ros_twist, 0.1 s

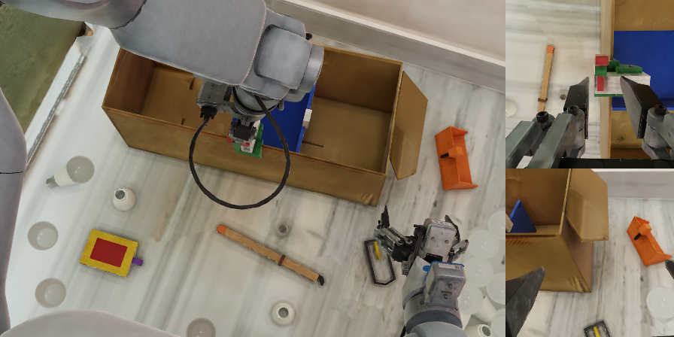R 414 -206 236, 80 13 -58, 14 -99 -2, 101. L 444 112 282, -1 15 -99, 100 5 0, 27. Camera 110 -14 1211, 29 9 -95, 30 -95 0

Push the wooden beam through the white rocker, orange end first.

right_twist: {linear: {x: 0.000, y: 0.000, z: 0.000}, angular: {x: 0.00, y: 0.00, z: 0.00}}
right_gripper: {position: 0.101}
left_twist: {linear: {x: 0.002, y: -0.001, z: -0.003}, angular: {x: 0.00, y: 0.00, z: 0.00}}
left_gripper: {position: 0.028}
